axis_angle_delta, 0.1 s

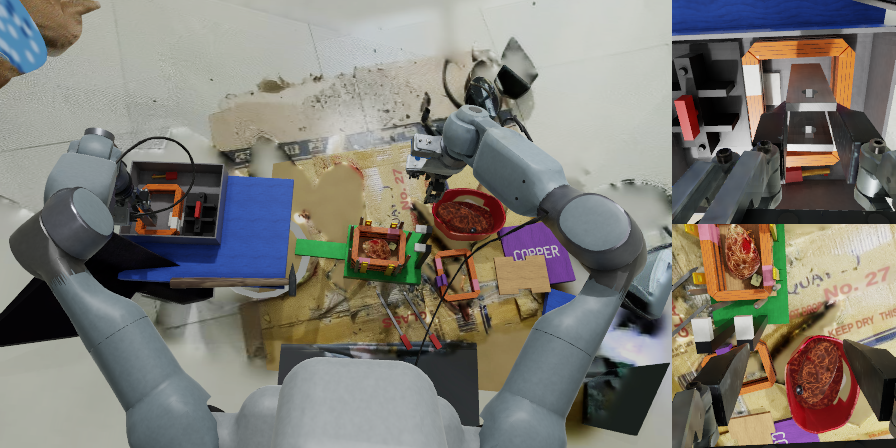R 583 -183 331, 0 9 -100, 100 -5 0, 64. L 504 529 272, -2 0 -100, -2 100 0, 26. Camera 71 31 1518, 33 1 -95, 6 -100 1

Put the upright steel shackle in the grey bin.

right gripper: 6.3
left position: 0.4 0.0 -1.1; rotation: -0.01 -0.99 0.15 0.3; gripper: 0.0
